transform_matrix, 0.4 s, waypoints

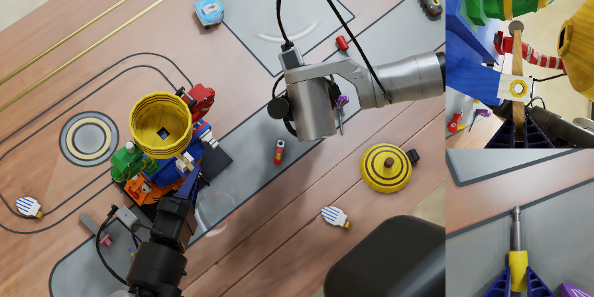R 444 -296 18, 30 -37 -88, -34 -90 26, 16. L 438 4 131, 56 -82 -8, 17 2 99, 10. Camera 142 183 1201, 26 -21 -94, -63 -78 0
right matrix: 0.888 -0.344 0.304 0.444 -0.221 -0.901 -0.374 -0.296 0.403 0.265 -0.876 0.018; gripper: 0.016
left matrix: 0.808 0.171 0.564 0.438 0.569 0.021 -0.822 0.004 -0.152 0.985 -0.081 0.131; gripper: 0.010

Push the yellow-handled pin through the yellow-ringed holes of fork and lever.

right matrix: 0.889 -0.342 0.305 0.443 -0.219 -0.902 -0.373 -0.296 0.403 0.265 -0.876 0.033; gripper: 0.000
left matrix: 0.808 0.171 0.564 0.438 0.569 0.020 -0.822 0.005 -0.152 0.985 -0.081 0.131; gripper: 0.000
